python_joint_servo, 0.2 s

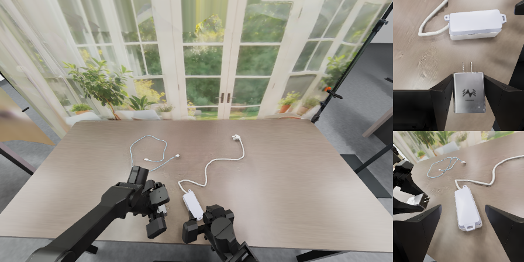R joints 37 82 20 36 4 23, 298 -13 75, 75 48 -46, 36 -88 -32, 72. L joints -5 92 53 -37 23 57, 308 130 54, 20 -40 -89, -90 -43 -1, 38. Camera 92 -4 693, 72 2 -70, 4 -100 1
right.servo_j([0.638, 1.437, 0.343, 0.620, 0.069, 0.407])
right.gripper.move(0.072)
left.servo_j([-0.084, 1.598, 0.932, -0.643, 0.398, 0.992])
left.gripper.move(0.038)

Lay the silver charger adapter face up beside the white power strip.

right.servo_j([0.662, 1.488, 0.368, 0.618, 0.113, 0.314])
left.servo_j([-0.064, 1.646, 0.975, -0.699, 0.396, 1.133])
left.gripper.move(0.026)
